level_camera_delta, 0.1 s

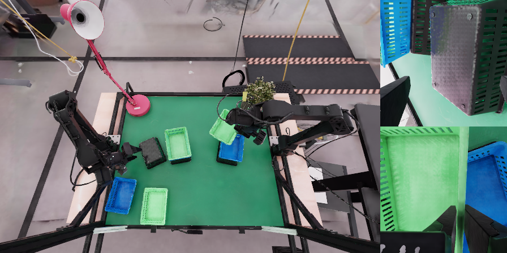R 209 726 288, -21 97 14, 81 25 -53, 5. L -275 826 212, 72 60 35, -53 80 -27, 73. Camera 922, -1 92 40, 100 1 0

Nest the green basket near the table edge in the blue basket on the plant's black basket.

R532512460500467500495 L491477482474481520478
